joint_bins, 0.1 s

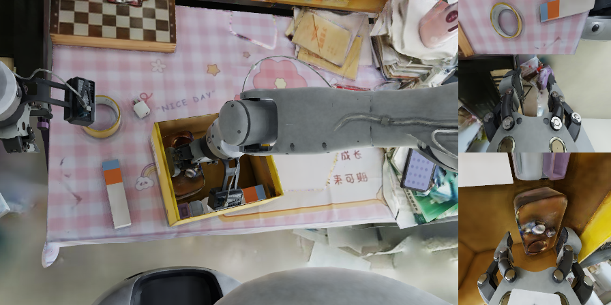R joints 9 -85 -44 -81 -110 -27 -21, 361 37 53, -5 28 -96, -17 94 29, 93. L joints -38 -32 56 -101 31 -45 -29, 384 320 189, 2 -16 -99, -100 -1 -2, 48. Camera 155 192 870, 26 -29 -92, -9 -96 27

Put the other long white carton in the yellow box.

130 129 128 126 129 127 128 199 136 121 124 124 157 125 143 113
